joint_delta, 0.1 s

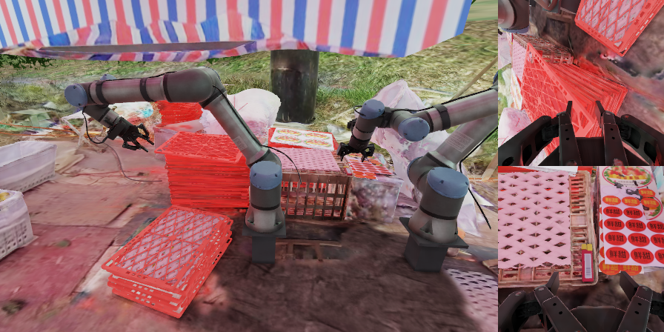R joints -6 -61 -142 -65 60 84, 288 -72 350, 50 -1 -86, -2 -100 0, 87. L joints -1 -127 -58 -129 74 253, 218 849 409, 26 -67 -70, -25 65 -71, 36. Camera -866 293 791, 92 8 -39, 9 -100 0

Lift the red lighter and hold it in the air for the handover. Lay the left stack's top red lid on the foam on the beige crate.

R496494488524500488481 L507449548425483534499
